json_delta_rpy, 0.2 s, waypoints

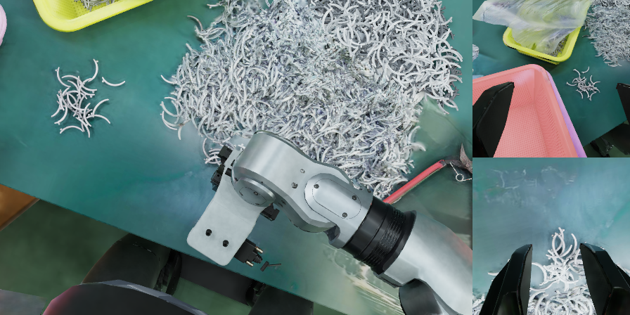R 170 6 46, -20 12 -97, 21 98 7, 36. L 147 353 259, 72 -37 -59, -45 -90 2, 82. Camera 172 3 743, 5 3 -100, 38 -92 0

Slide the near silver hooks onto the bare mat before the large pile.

{"right": {"position": {"x": 6.5, "y": 11.1, "z": -11.0}, "rotation": {"roll": -4.2, "pitch": -1.7, "yaw": 8.4}, "grip": 0.43}}
